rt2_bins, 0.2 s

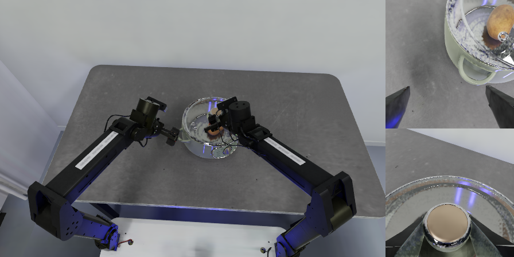R 430 -50 215, 74 44 -51, 51 -86 1, 45. L 360 138 203, 55 -27 -79, -45 -89 0, 87. Camera -95 10 915, 54 3 -84, 5 -100 0

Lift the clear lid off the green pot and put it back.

0 137 132 128 136 116 127 255 128 128 128 128 128 128 0
